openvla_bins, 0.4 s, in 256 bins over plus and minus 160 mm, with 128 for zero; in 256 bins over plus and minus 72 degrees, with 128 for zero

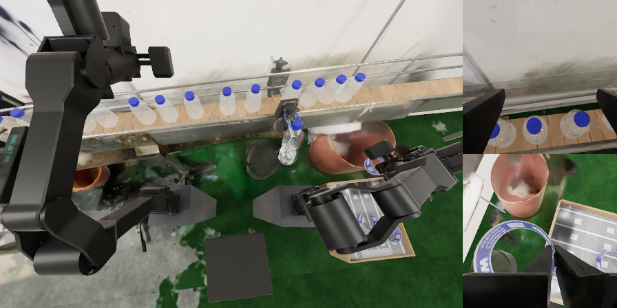R 499 59 554, 48 8 87, 39 87 -29, 1. L -229 -242 446, -1 -55 84, 100 -1 1, 86. Camera 635, -2 -31 -95

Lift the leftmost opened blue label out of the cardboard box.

123 103 127 125 124 114 0 128 128 128 128 128 128 255
